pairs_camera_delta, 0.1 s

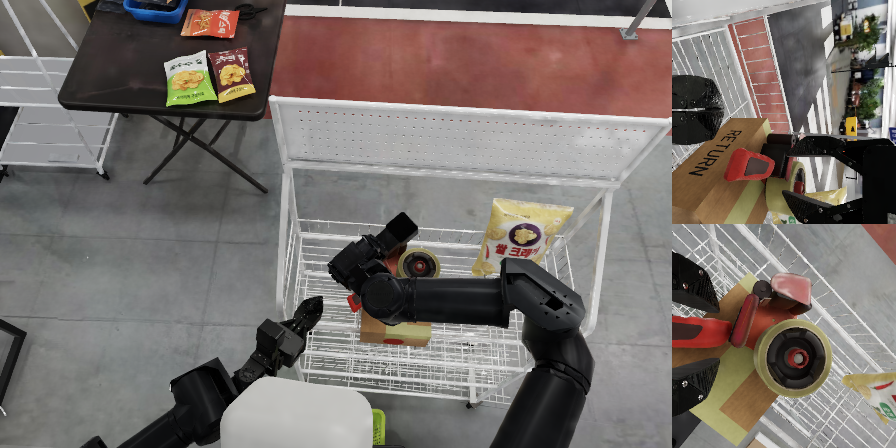R 99 126 1094, 27 26 93, 62 69 -37, 49. L -38 175 1113, 53 -55 65, 83 49 -25, 0. Camera 1218, 0 -47 -88

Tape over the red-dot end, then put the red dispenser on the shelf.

R: position x=+0 y=+3 z=+9 rotation rx=+0.2 ry=-0.2 rz=+0.0 grip=+1 | L: position x=+0 y=+0 z=+0 rotation rx=+0.0 ry=+0.0 rz=+0.1
